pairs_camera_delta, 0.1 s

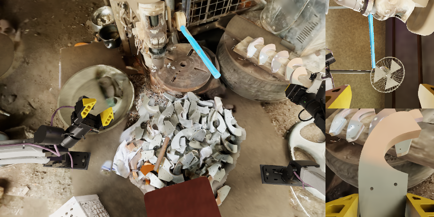R 547 -81 743, 14 -54 83, 96 27 1, 38. L -199 -6 594, 73 -65 -22, -57 -39 -72, 62. Camera 1021, -4 -39 -92

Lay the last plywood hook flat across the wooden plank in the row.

R: position x=+65 y=-20 z=+21 rotation rx=-2.6 ry=+9.8 rz=+4.9 grip=-38 | L: position x=-1 y=-1 z=-2 rotation rx=+0.0 ry=+0.0 rz=-0.2 grip=-1
